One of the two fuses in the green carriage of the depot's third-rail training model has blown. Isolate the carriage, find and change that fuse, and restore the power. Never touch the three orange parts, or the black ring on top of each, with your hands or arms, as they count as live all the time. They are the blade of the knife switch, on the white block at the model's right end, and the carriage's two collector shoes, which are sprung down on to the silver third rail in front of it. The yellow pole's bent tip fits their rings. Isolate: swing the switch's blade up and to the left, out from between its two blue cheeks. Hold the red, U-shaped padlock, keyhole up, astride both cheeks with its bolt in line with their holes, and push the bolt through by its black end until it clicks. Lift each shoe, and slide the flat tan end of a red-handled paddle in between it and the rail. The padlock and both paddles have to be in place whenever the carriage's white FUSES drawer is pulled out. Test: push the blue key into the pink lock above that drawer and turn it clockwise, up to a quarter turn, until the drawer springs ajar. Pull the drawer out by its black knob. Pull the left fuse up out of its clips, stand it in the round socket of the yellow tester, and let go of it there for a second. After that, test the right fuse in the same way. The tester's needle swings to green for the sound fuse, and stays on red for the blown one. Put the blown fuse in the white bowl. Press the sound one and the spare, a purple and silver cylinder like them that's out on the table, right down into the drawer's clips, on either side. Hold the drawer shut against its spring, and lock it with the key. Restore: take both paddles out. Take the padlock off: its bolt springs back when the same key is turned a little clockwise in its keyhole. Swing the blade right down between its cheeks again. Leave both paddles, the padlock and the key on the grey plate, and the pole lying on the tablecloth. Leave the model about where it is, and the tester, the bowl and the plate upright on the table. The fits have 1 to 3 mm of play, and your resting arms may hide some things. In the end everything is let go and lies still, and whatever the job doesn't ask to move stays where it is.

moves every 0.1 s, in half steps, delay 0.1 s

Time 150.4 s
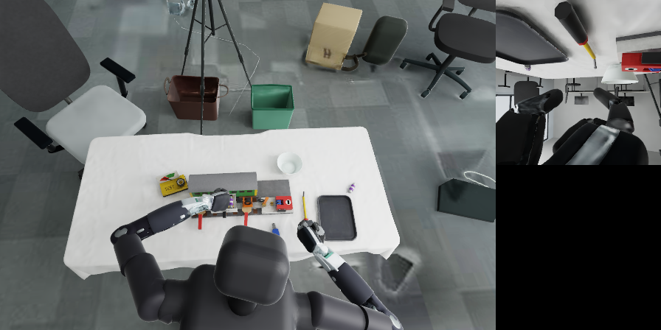C563 R573775329526547584404501528037e614742241 L478771352490583555599508506024e412731301

hold
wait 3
L500520503
L499542506
L501542502
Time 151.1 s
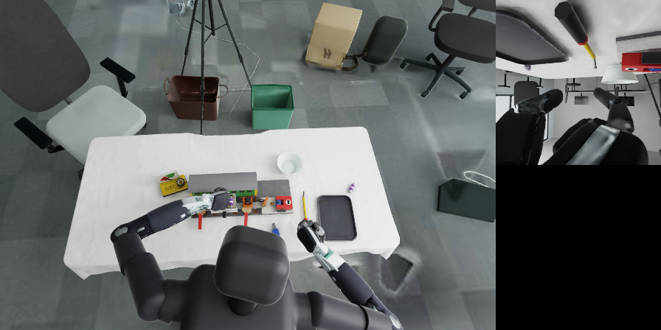C563 R573775329526547584404501528037e614742241 L478775353490582556599509506024e413731301

L502530499
L502524499
L499526498
L499516498497500500486
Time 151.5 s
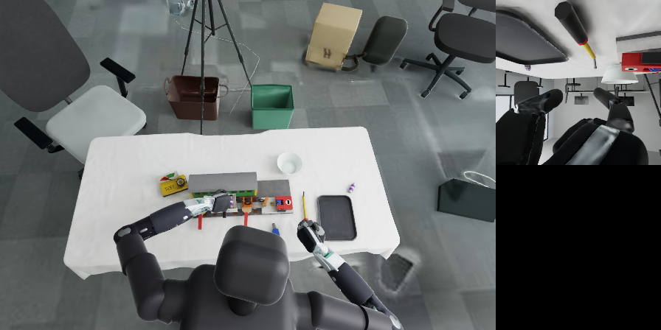C563 R573775329526547584404501528037e614742241 L478780353490582556599509506024e414733301

L500506497497500500486
hold
hold
hold
